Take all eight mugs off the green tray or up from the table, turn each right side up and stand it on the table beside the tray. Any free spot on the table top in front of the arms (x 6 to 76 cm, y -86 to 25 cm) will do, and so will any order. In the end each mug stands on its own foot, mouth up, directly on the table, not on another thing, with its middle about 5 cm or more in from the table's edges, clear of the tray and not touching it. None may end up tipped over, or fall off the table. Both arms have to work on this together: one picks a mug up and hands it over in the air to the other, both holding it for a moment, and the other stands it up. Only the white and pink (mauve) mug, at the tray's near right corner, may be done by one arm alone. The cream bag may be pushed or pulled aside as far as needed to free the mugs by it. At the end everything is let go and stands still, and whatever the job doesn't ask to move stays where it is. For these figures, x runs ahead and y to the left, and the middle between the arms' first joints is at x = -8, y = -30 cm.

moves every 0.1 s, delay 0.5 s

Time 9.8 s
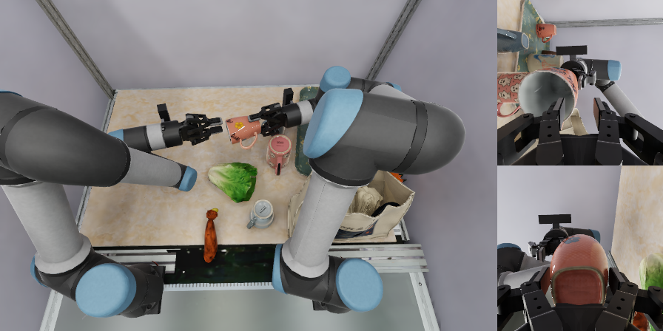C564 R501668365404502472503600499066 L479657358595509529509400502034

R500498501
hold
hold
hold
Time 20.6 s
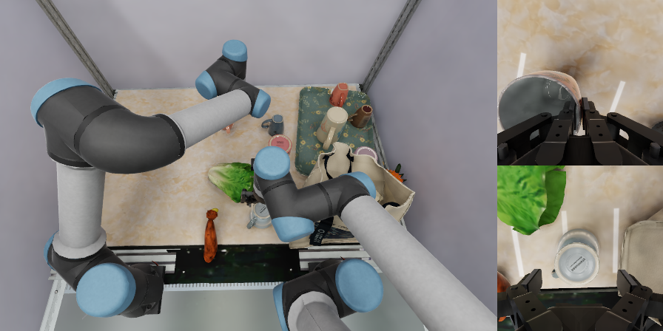C564 R513690306500600500600500498085 L486705407494600499595507530006

R498518499 L500501500500500500506
R499519500
R500521500
R500522500
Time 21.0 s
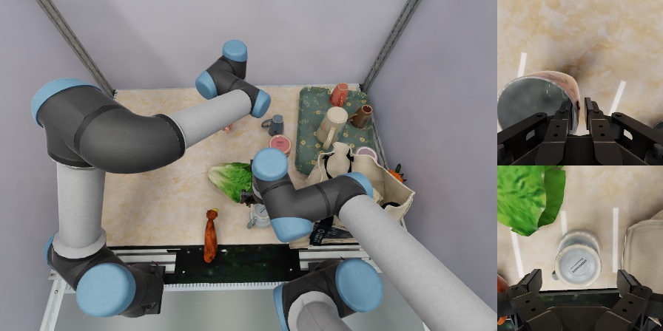C564 R513693306501600500600499497085 L485706406493600498595507530029

R500523500
R500523500
R500524500
R500524500
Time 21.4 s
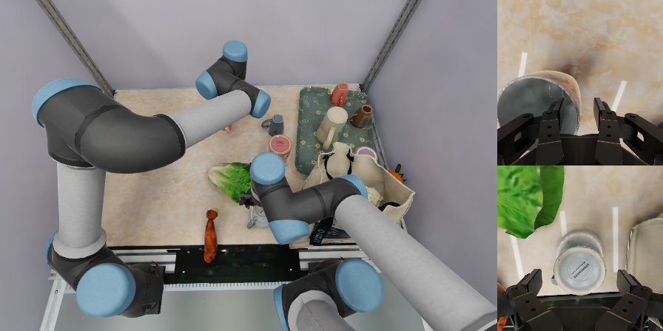C564 R512698306501600500600499495085 L485706406493600498595508530034

R500523500
R500517500500500500490
R500511500500500500490
R500506500500500500485
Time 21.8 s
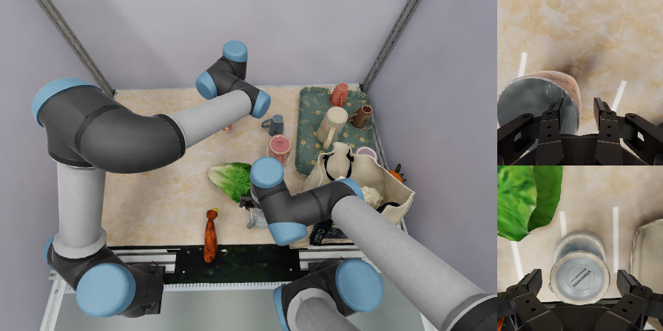C564 R512703306501600500600499495085 L485706407493600498595507530034

R500502500500500500485
R500500500500500500489
R500499500500500500490
R500498500500500500460
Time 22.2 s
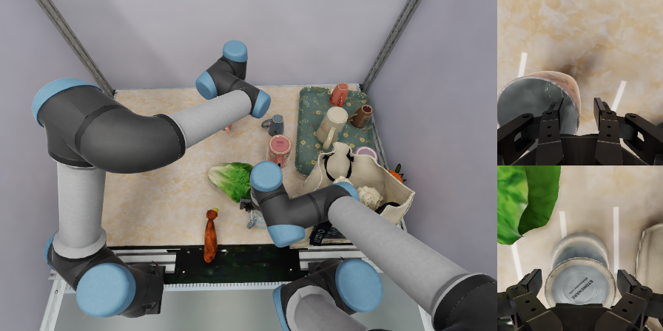C564 R512708306501600500600499495080 L485706407493600498595507530034

R500498500500500500460
R500494499500500500460
R500494499501500500460
R500475501500500503460 L500488500
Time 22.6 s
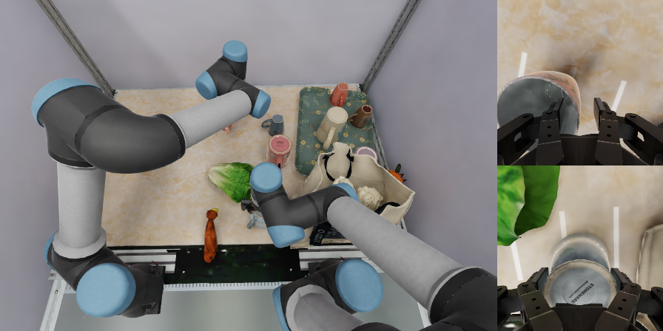C564 R512709306501600500600499495068 L485706407493600498595507530034

R499457503500499507490 L500476500
R498445506499498514490 L500467499501500498500
R498438509499497521490 L501461499501500496500
R497440512499496525490 L501461498502500493500
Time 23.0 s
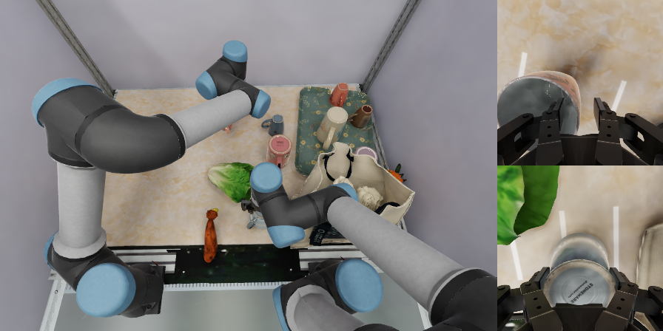C564 R512709305501600499600499495066 L485706406493600498595507530034

R497444514499496527490 L501463498503500490500
R497451519499496525490 L501466496504500487500
R497456524499496523490 L501469495505500484500
R497457534500497523490 L501467492507500479500
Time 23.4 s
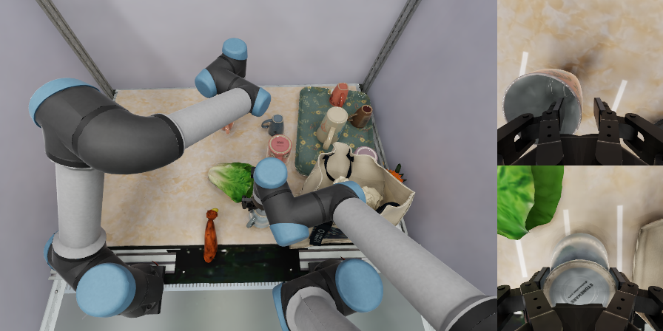C564 R512698306492600498600508497066 L485701406494600498595507530034

R497456543499497524490 L501465489508500475500
R498455550499497525490 L500462487509500471500
R498454555499496526490 L500459485509500468500
R498454557499496526490 L500458484510500467500
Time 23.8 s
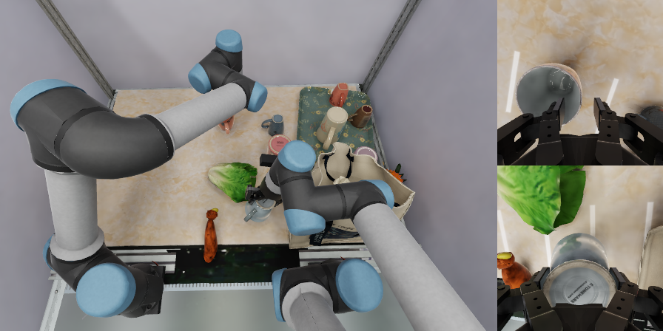C564 R511688309473596495596527499066 L486694405501600500595499530034

R498454558499496526490 L500457484510500466500
R498454559499496526490 L500456484510500466500
R499454559499496526490 L500456484510500466500
R499454559499496526490 L499456483510500466500
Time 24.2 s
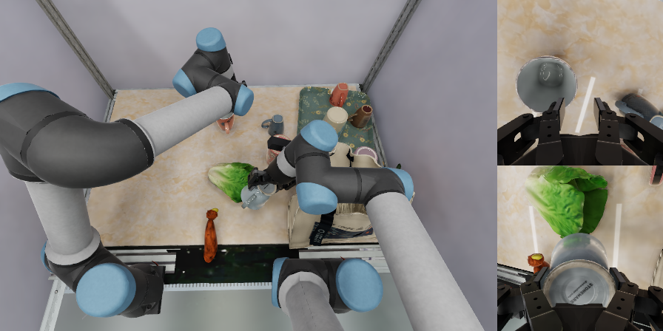C564 R510678318455589491589545501066 L486687402522597506593477529034

R499454559498497526490 L499456483510500466500
R499454559498497526490 L499455483510500466500
R499454559498497526490 L499455483510500466500
R499454559498497526490 L498455482510500466500
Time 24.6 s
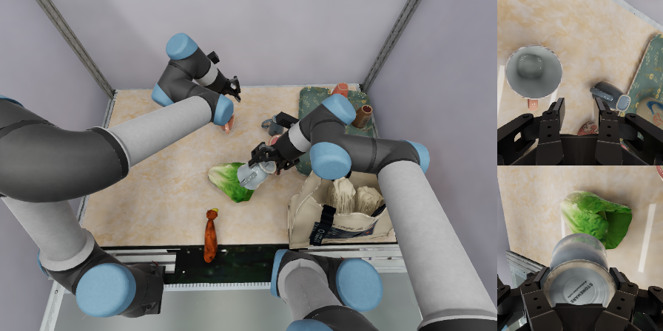C564 R508668331438577487577563503066 L487677398548586515582450526034

R499454559499496526490 L498456482510500466500
R499454559499496526490 L498457482510500467500
R499454559499497526490 L498459482510500467500
R500454559498497526490 L497459481510501467500
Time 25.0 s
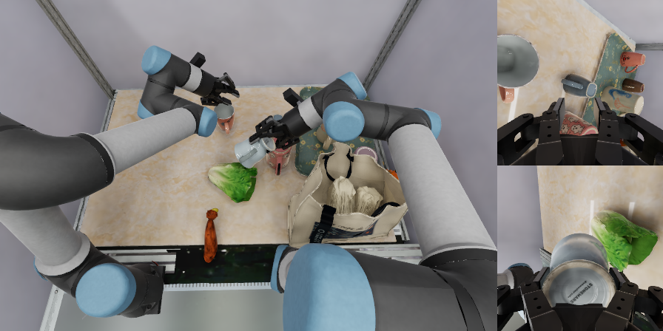C564 R507658345423561483562579504066 L487667395570568522565427521034

R500453559498497526490 L497460481509501467500
R500454559498497526490 L497460481509501466500
R500454559498497526490 L497461481509501466500
R499454559498497526490 L497461481509501466500
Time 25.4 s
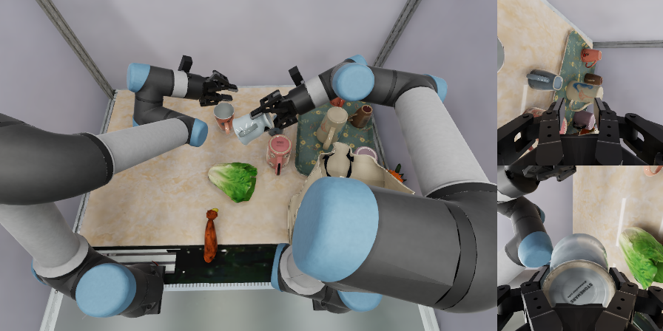C564 R506647358412543478543590504066 L487657391586544527541410513034

R499454559498496526490 L497461481510500466500
R499464545499497520490 L497470486508500475500
R499475531499499513490 L498480490505501483500
R499485518500500507490 L499488494503501490500
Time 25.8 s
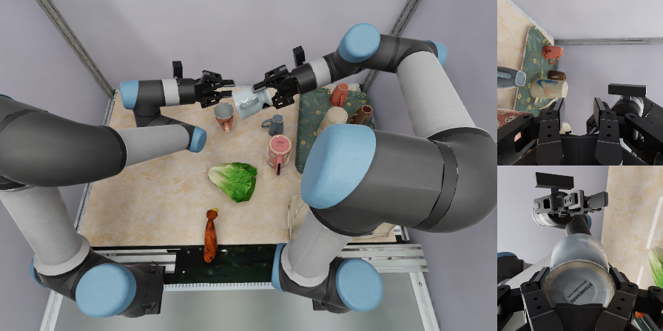C564 R506637372406522474523597502066 L487647386594516530515401505034

R499491509500500504490 L500494497502501495500
R499495505 L501497499
R499496502 L501498500
R500497501
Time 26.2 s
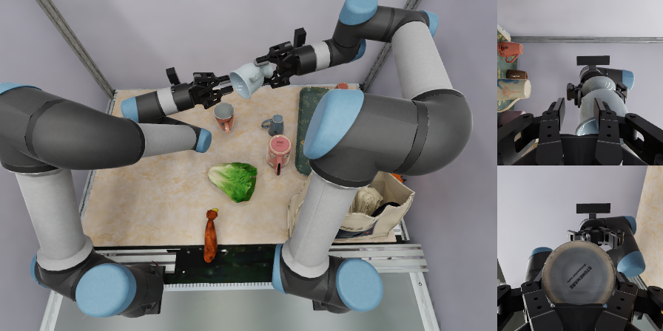C564 R505627385404503471503600500065 L487638382595490530490401497034

R500498500
hold
hold
hold
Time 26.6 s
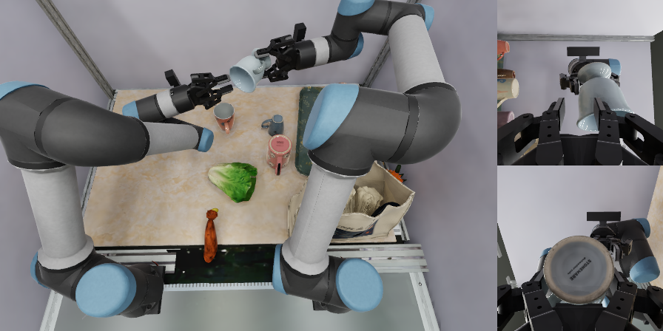C564 R505626387404500471500600500064 L486637382595485529486401496034

hold
R503503504 L505503501499494500500
R506505508500501499490 L510505502500489500500
R509507512 L514506504500484500500
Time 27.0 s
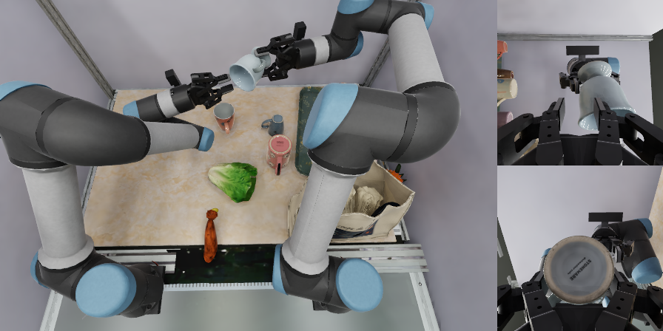C564 R505625387404500471500600500064 L487637382595485529486401495034

R510509515500502500490 L517507504500481500500
R511510517 L519508504500480500500
R510510518500502500490 L520508503500480500500
R507508514 L517506501500485500500
R508507514 L515505501500485500500
R508507513 L513504502500486500500
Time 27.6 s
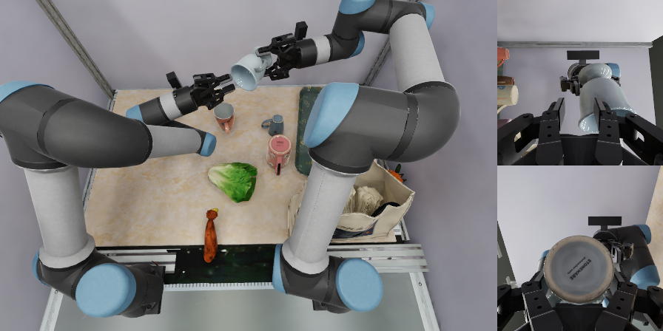C564 R506626389404500471500600500065 L488638383591485538486401494035

R509507513500502500490 L511504502500486500500
R509507513 L511504502500487500500
R509507512 L510503502500487500500
R508506512 L509503501500488500500
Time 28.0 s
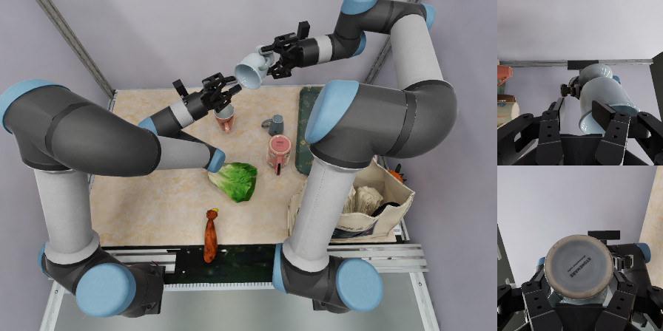C564 R508628393404500472500600500064 L493640384584485552487401492035

R508506511 L508502501500489500500
R507505510 L508501501500490500500
R507505509500502500490 L507501501500491500500
R507505509 L506501501500491500500
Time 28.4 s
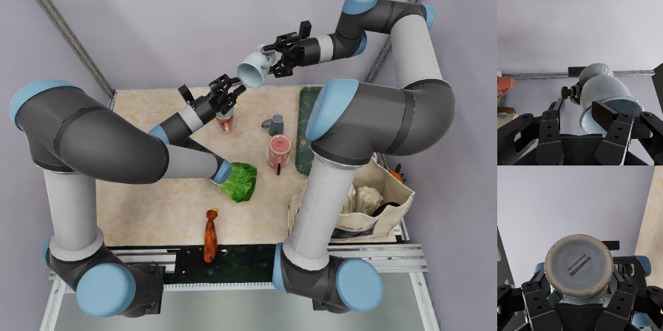C564 R510630395404501473500600500064 L496642386578485561489401491035

R506505508 L505501500500492500500
R506504508 L505501500501493500500
R506504507 L504501500501493500500
R505503506 L503500500501494500500
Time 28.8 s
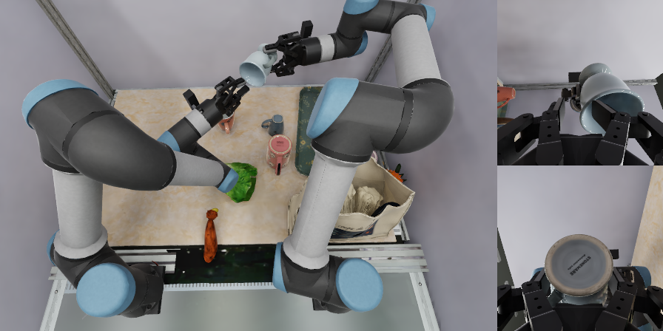C564 R511631398403501474500600501064 L499643386572486568490401490035

R505503505 L502501500500495500500
R505503505 L502502500500495500500
R505503505 L502502500500496500500
R505503505 L502503500500496500500
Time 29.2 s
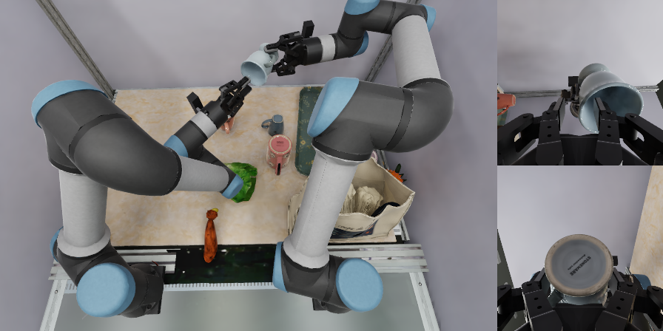C564 R512632399403501475500600501064 L500643387568486572490401489034

R504503505 L502503500500496500500
R504502504 L502503501500496500500
R504502504 L502503501500496500500
R505502504 L502502501500496500500
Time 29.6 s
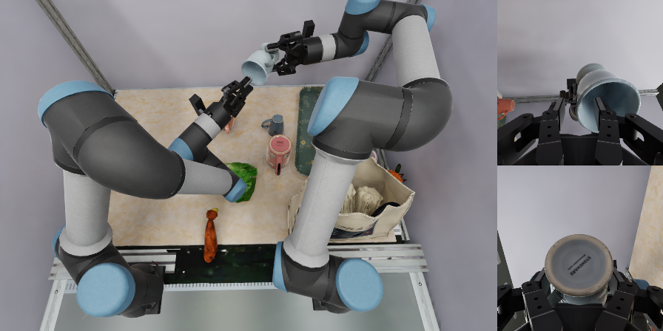C564 R513632400403501475501600501064 L501643387565485575491401489034

R505502504 L502502501500496500500
R505503504499501500490 L502502501500496500500
R505503504 L502501501500496500500
R504503504 L502501501500497500500
